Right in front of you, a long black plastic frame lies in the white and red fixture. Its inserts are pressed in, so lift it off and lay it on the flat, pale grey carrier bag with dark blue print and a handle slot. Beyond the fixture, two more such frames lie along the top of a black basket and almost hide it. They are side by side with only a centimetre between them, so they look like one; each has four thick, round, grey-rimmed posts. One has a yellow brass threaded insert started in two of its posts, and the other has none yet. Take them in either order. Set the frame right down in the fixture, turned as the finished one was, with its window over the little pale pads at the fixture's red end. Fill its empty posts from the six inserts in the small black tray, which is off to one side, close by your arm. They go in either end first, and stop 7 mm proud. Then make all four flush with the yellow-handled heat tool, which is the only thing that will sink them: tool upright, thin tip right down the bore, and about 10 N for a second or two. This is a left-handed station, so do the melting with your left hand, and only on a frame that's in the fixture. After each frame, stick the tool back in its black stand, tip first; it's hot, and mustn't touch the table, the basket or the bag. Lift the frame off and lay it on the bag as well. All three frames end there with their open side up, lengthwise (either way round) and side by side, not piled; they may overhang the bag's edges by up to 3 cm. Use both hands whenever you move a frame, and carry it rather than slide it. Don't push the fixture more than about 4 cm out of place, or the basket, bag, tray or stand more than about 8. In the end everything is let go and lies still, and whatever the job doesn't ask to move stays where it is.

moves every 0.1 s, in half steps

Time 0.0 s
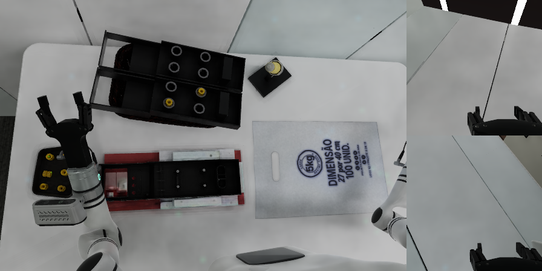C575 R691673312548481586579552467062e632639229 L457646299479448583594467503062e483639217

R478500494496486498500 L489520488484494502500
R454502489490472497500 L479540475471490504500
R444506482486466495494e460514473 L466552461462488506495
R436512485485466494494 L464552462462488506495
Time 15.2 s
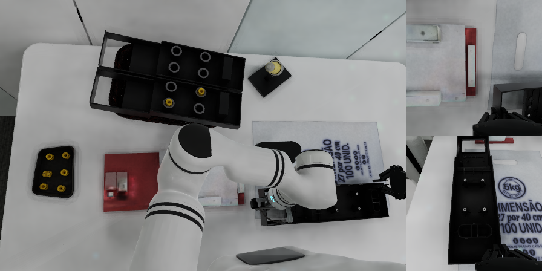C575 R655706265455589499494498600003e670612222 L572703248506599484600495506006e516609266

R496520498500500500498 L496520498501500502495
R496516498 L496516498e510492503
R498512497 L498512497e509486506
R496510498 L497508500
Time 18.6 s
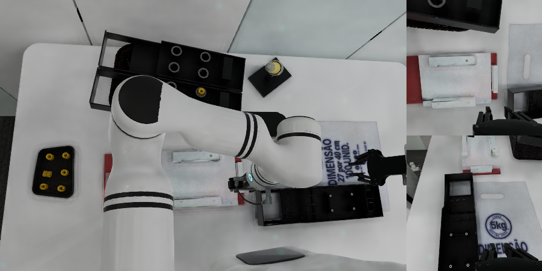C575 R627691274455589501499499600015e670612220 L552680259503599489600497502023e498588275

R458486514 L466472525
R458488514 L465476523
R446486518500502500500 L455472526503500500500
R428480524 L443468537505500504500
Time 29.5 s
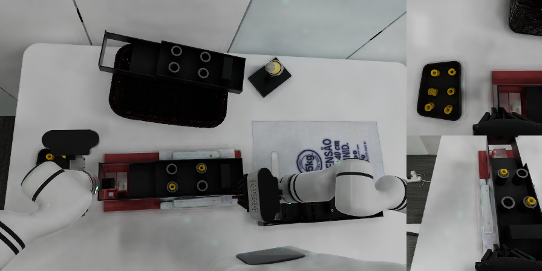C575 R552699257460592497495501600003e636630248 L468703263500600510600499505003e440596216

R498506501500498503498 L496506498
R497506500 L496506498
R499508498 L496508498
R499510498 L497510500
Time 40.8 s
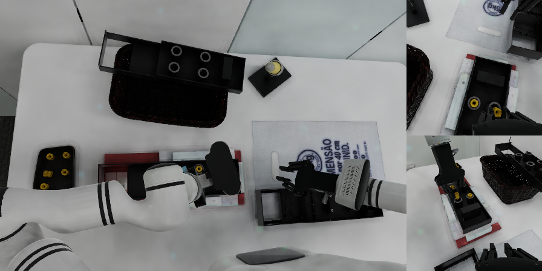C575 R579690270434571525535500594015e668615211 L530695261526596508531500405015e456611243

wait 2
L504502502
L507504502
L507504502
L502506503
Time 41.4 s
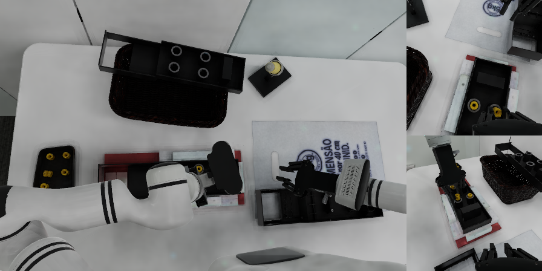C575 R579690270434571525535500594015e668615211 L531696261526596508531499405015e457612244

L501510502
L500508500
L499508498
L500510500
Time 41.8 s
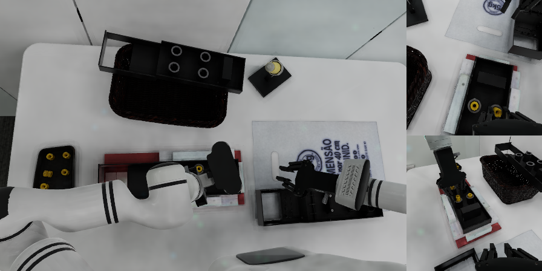C575 R579690270434571525535500594015e668615211 L530698261526596508531500405015e457612243

L500510500
L500504500
hold
hold
hold
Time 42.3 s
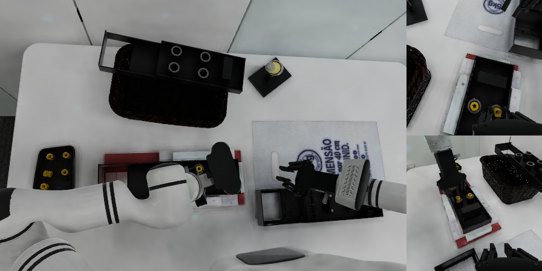C575 R579690270434571525535500594015e668615211 L531698261526596508531500405015e458613243

L500500500500500500514
L500500500500500500507
L500500500500500500505
hold
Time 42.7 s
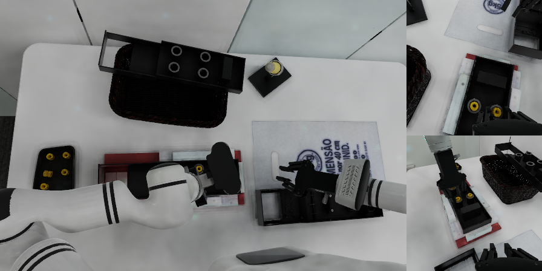C575 R579690270434571525535500594015e668615211 L531698261526596508531499405023e457613243

hold
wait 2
L497476500
L492452499
L462460503501502504500
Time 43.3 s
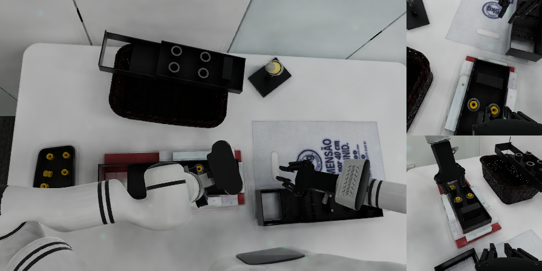C575 R579690270434571525535500594015e668615211 L529693261526596508530499405023e456609243

L433482507500502507500
L423492510499500508500
L449494505
L449494505498498504500
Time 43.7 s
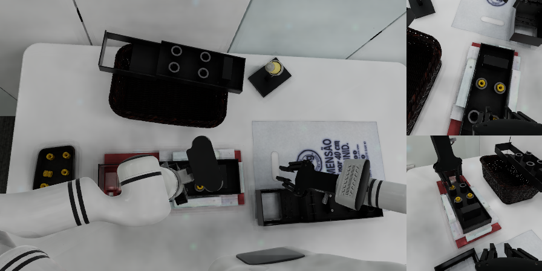C575 R579690270434571525535500594015e668615211 L518691262523597507529500404023e449601240

L438492506498502504500
L421492511499500508500
L449494508
L450494507499498506500
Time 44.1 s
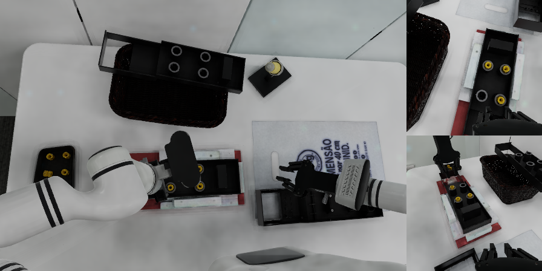C575 R579690270434571525535500594015e668615211 L506690263519598506528500404023e444593236

L439492505498500504500
L422490508498500507500
L449494505
L450494507499498506500
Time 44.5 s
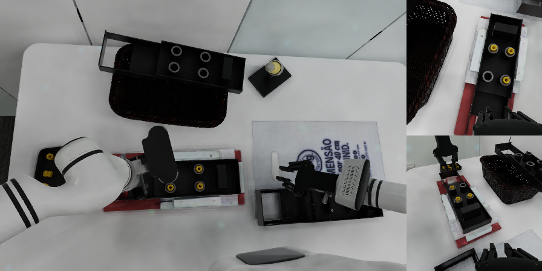C575 R579690270434571525535500594015e668615211 L494688264516599504526500404023e441586232

L440492507499500506500
L423490510499500508500
L452492506
L452498506498498504500
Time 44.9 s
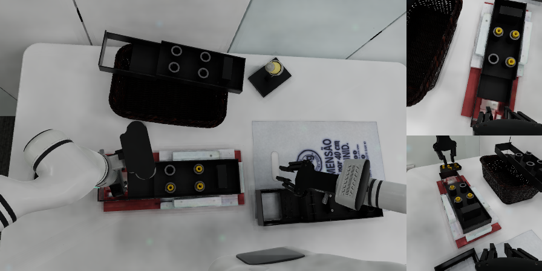C575 R579690270434571525535500594015e668615211 L483687265512599503525500403023e440581229

L440504507498500504500
L424504509499500506500
L430512507499500506500
L432520508498498507500
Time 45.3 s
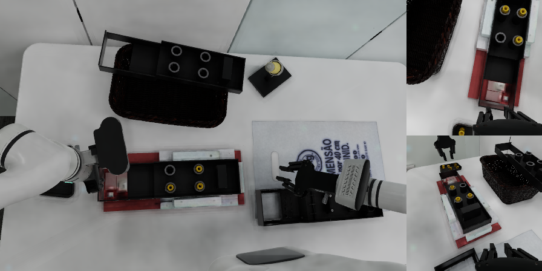C575 R579690270434571525535500594015e668615211 L468689267507600502524501403023e439579226

L439524505498500507500
L444532502
L444542502498500504500
L450542502
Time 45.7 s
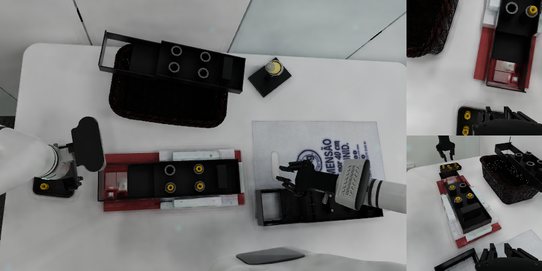C575 R579690270434571525535500594015e668615211 L455696268503600501523501403023e439583226

L472528503498500501500
L477524502498500501500
L477524502
L477522502500500503500
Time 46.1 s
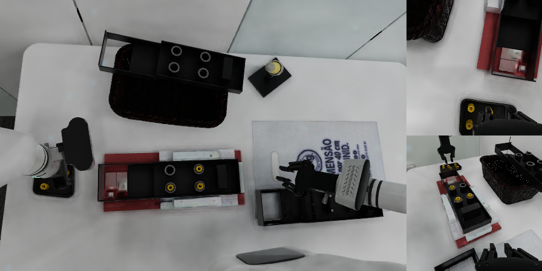C575 R579690270434571525535500594015e668615211 L449700269502600501522500403023e440586226

L484518502
L486516501
L490512503
L493510500498500501500
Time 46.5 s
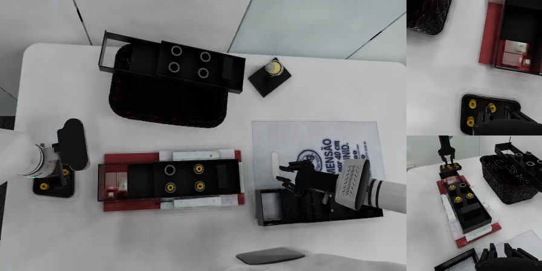C575 R579690270434571525535500594015e668615211 L446703269501600500522500402023e440589227

L493508500
L494508502
L494508502
L497508502
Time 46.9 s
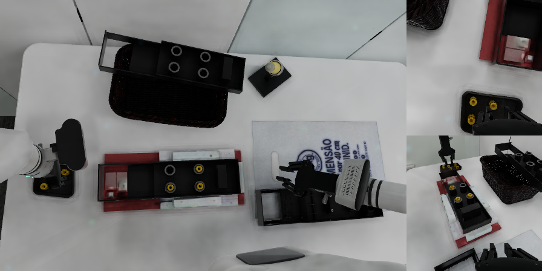C575 R579690270434571525535500594015e668615211 L444705269500600500522500402023e440590227

L497506502
hold
hold
hold
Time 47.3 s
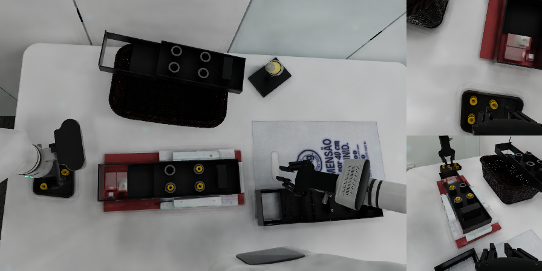C575 R579690270434571525535500594015e668615211 L444705269500600500522500402023e441591227

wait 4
L503510500
L504520502
L504522499
L503516500
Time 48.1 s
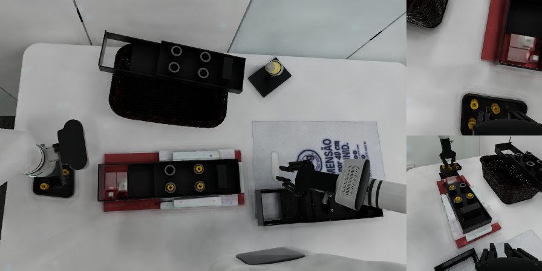C575 R579690270434571525535500594015e668615211 L444709270500600500522500403023e441593228

L500512500
L500512500
L500512497
L500512497
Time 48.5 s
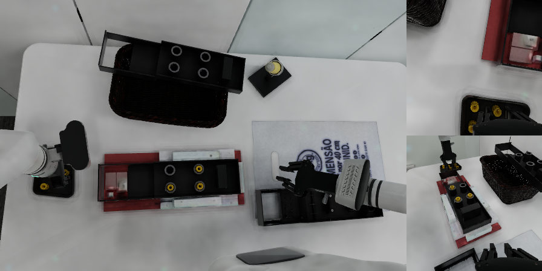C575 R579690270434571525535500594015e668615211 L445711270500600500522500403023e442595228

L499508498
L499508498
L499508498
L499506498500502500486
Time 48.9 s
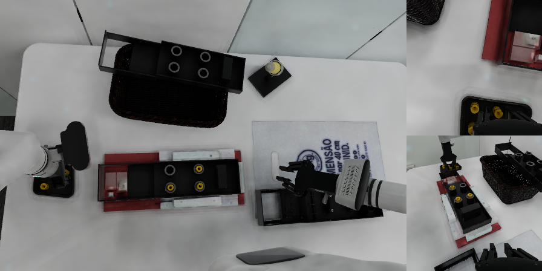C575 R579690270434571525535500594015e668615211 L445712270500600500522500402020e442596229

L499502498500502500486
L499502498498500501492
L500500497498498501494
L500500497500500500494
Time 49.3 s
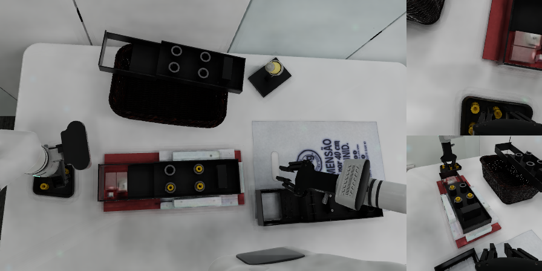C575 R579690270434571525535500594015e668615211 L444712270500600500522500402015e443596229

L500500497500502500494
hold
hold
hold
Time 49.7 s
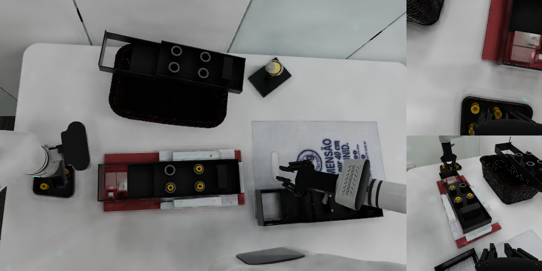C575 R579690270434571525535500594015e668615211 L445712270500600500522500402015e442595229

hold
L506470498
L514438499
L539420506501496502490
L564418505
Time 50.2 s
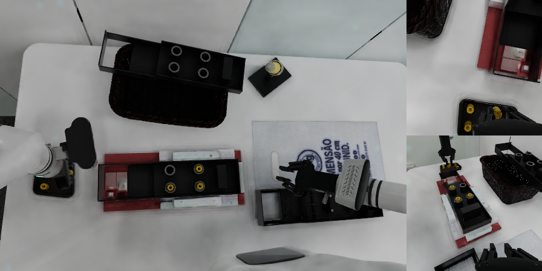C575 R579690270434571525535500594015e668615211 L452701269501600499524499403015e440588228

L572436509503500500490
L557454510
L558462507501498502490
L564474510
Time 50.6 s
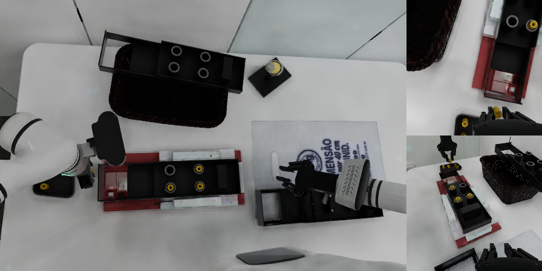C575 R579690270434571525535500594015e668615211 L465692269500600499527499404015e441583231

L570486510e511520524
L575492507502500499490e514530529
L549496506
L548498507
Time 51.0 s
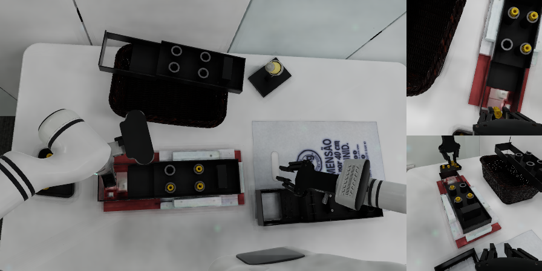C575 R579690270434571525535500594015e668615211 L477691270500600499528500404015e443587236

L562500506501498502490
L584502505502500499490
L556500506
L554500505502500499490
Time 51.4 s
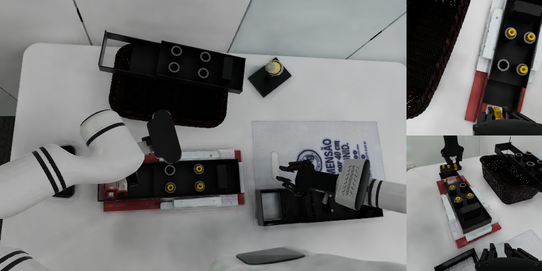C575 R579690270434571525535500594015e668615211 L489691270500600500530500405015e447591243

L562502504
L578502505500500497490
L557502503
L545506504
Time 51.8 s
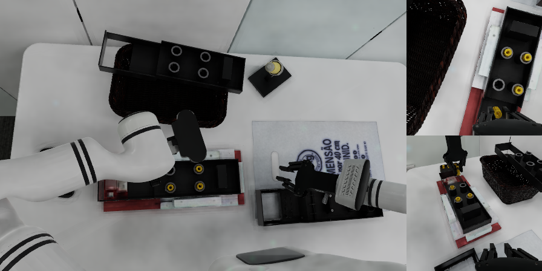C575 R579690270434571525535500594015e668615211 L500692270500600500531500405015e453596250

L538510504
L538510504
L530510503
L524508502
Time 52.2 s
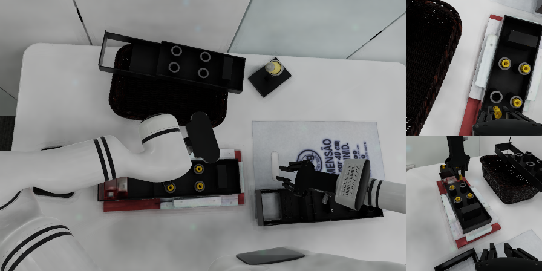C575 R579690270434571525535500594015e668615211 L506694270500600500531500405015e458599253

L520506503
L517504503
L514504502
L512502503
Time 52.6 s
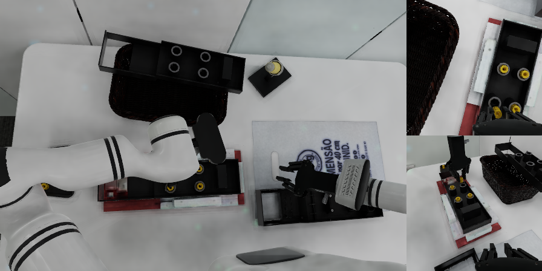C575 R579690270434571525535500594015e668615211 L509695270500600500531500405015e460601255

L511502504
L512504503
L510504503
L507500502
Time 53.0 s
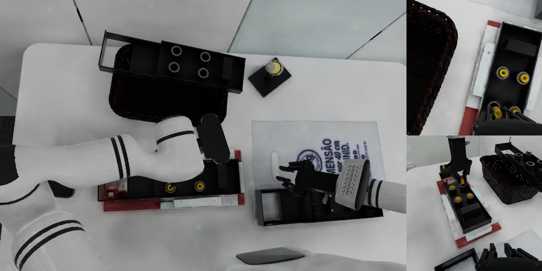C575 R579690270434571525535500594015e668615211 L511695270500600500531500405015e462602256

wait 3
L502502503
L502506503
L504508505
L502508503
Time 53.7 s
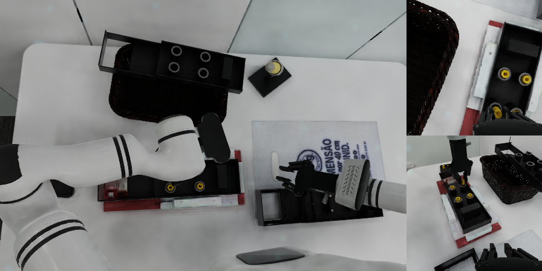C575 R579690270434571525535500594015e668615211 L511696271500600500531500405015e462603256

L501508502
L501510502
L502510499
L502510499
